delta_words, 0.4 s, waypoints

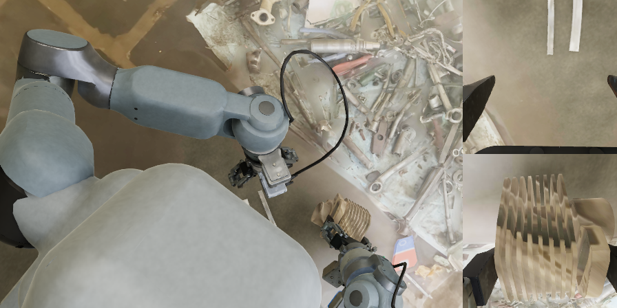R 246 1268 49, 1 88 48, -86 -24 46, 80. L 70 1231 150, 8 98 -19, -93 0 -38, 100. Camera 1373, 0 99 16, 100 0 0

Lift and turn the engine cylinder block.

R right 4 down 3 away 12 tipaway 4 ccw 13 tipright 11 close 23 L right 0 open 1
